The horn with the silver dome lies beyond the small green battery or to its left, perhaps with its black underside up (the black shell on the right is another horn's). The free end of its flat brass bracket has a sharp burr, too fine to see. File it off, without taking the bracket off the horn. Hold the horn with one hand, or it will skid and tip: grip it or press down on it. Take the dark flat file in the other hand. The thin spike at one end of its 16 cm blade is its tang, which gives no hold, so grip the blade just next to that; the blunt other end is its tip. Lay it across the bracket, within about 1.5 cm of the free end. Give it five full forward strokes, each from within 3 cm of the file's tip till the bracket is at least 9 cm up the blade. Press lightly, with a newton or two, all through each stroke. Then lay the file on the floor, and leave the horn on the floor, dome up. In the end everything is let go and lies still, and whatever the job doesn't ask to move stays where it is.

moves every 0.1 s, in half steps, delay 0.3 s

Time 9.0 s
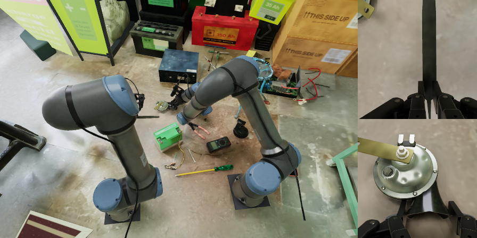C557 R475762450440578520533500595055 L427739418507600501487502401012

L537488597500570500490
L537488599500568500490
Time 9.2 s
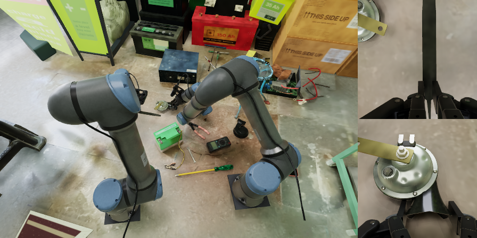C557 R475762450440578520533500595055 L430738427507600501465503406012

L537488597502568500490
L527502571502550500490
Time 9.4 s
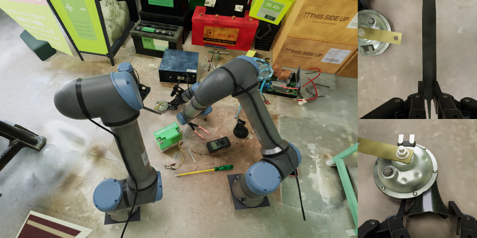C557 R475762450440578520533500595055 L434736436507600499446503416012

L516516542500532500490
L505522513498510500490
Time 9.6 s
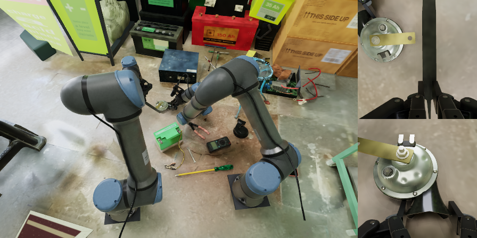C557 R475762450440578520533500595055 L436735443507600498433503426012

L503518507
L500510498
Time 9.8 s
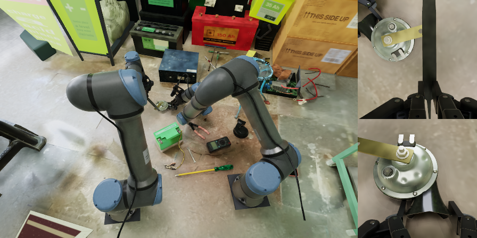C557 R475762450440578520533500595055 L439736449506600498421504439012

L500506500
hold
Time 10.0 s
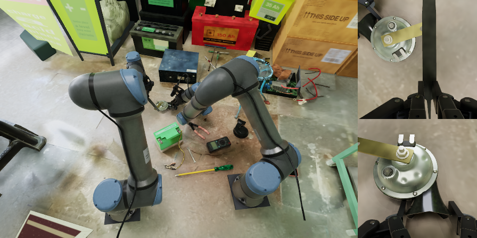C557 R475762450440578520533500595055 L439737450506600497420504440012

hold
hold
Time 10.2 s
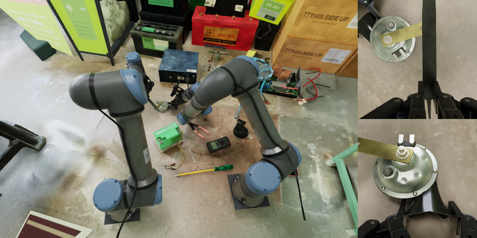C557 R475762450440578520533500595055 L439738450506600497420504440012

L500512510
L497522524500504500490
L483534542
L470540549
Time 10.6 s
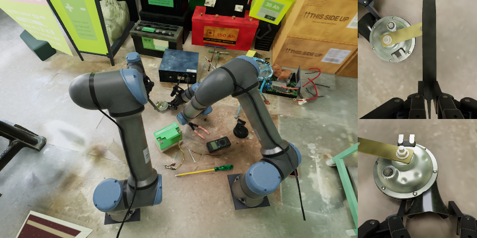C557 R475762450440578520533500595055 L439738450506600497420504440012

L462540547
L467536542
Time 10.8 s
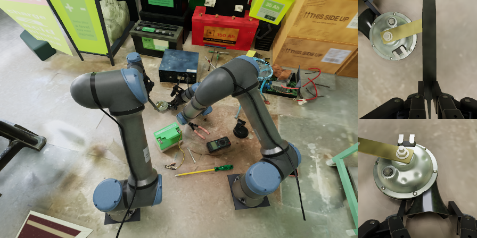C557 R475762450440578520533500595055 L439741454506600497419504441012

L481524525
L492518511
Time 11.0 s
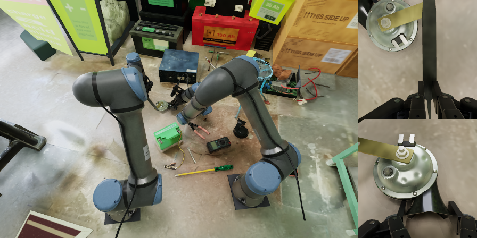C557 R475762450440578520533500595055 L435745459506600497419504441012

L501510494502500500490
L504508491
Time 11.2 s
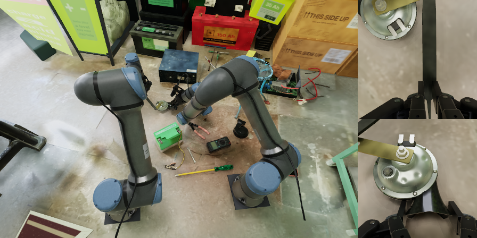C557 R475762450440578520533500595055 L433748462506600497419504441012

L512504480502498502490
L519500475
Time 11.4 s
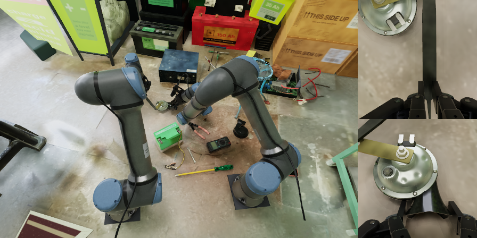C557 R475762450440578520533500595055 L433748462506600498419504441012

L528500465504500503490
L528498463
